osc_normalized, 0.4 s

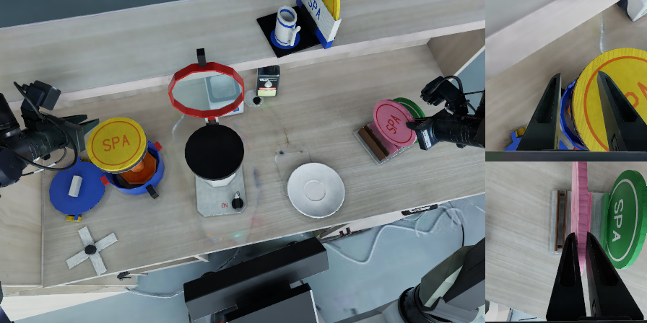R 331 -467 165, 60 13 -79, 24 -97 3, 6. L 553 209 196, 54 -61 -58, -68 -72 12, 29. Camera 140 0 792, 34 -12 -93, -32 -95 0

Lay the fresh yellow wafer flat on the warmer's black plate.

[-0.003, -0.080, -0.025, 0.019, 0.007, -0.046, 0.95, 0.000, 0.000, 0.000, 0.000, 0.000, 0.000, 0.46]
